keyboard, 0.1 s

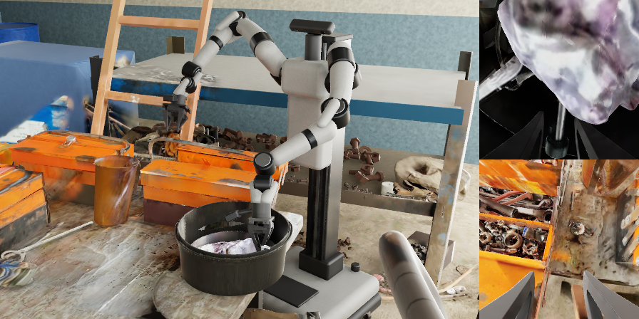R -260 616 2041, -15 80 -58, -97 -1 24, 41. L 62 809 1448, -2 94 -34, 21 34 92, 28. Camera 887, 0 34 94, 100 0 0

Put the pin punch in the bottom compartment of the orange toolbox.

R> d22 f2 w9 k3 l1 x12 L> f4 s2 x4
